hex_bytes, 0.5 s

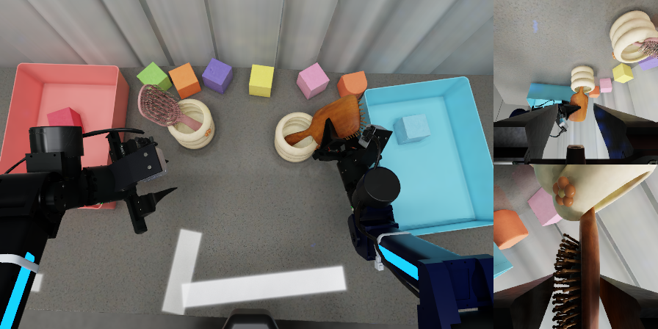R 180 705 231, -20 23 95, -85 -52 -6, 44. L -153 601 104, 64 73 24, -34 0 94, 50. Camera 855, -2 98 20, 100 2 0

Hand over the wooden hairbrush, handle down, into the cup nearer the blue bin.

7F48067FE7F07F18110A9800800800800800800666
